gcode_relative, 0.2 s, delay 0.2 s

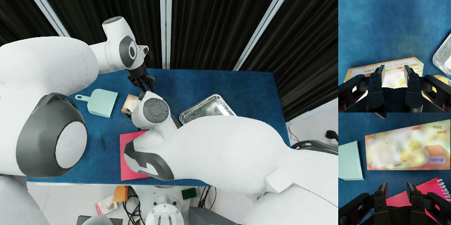R 449 148 99, 23 30 -93, -25 -90 -36, 36. L 601 126 97, -24 -30 -92, -25 -90 36, 36. Camera 192 13 832, 38 0 -92, 8 -100 3

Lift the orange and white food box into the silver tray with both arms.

T1 G91 G1 X0.0 Y0.0 Z0.0 A0.0 B0.0 C0.0 S35.7
T2 G91 G1 X-0.1 Y-0.5 Z0.0 A0.0 B0.0 C0.0 S35.9
